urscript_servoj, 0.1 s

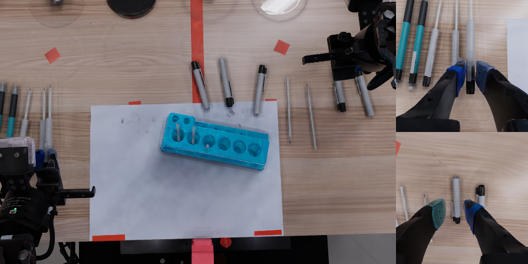R joints 38 28 -42 52 45 -5 -68, 338 -223 51, 9 0 -100, 9 -100 1, 19. L joints 31 -15 -7 93 -14 -4 18, 219 226 41, 70 0 -72, 0 -100 0, 10. Camera 157 8 698, 13 -1 -99, -3 -100 0
servoj([0.6713, 0.4931, -0.7329, 0.9116, 0.7812, -0.0792, -1.1919]) # right
rq_move(203) # right
servoj([0.5348, -0.2535, -0.1143, 1.6228, -0.2522, -0.0759, 0.3225]) # left
rq_move(229) # left

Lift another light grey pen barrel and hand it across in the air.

servoj([0.6731, 0.4894, -0.7363, 0.9054, 0.7768, -0.0768, -1.1872]) # right
rq_move(202) # right
rq_move(255) # left
